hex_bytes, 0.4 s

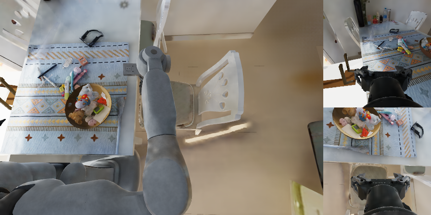R -142 698 318, -30 93 22, -1 -24 97, 102. L -905 727 154, 22 59 78, 96 1 -28, 102. Camera 860, -5 97 25, 100 5 0

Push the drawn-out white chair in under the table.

58F7CD6E56D382CA36000800800800800800800000
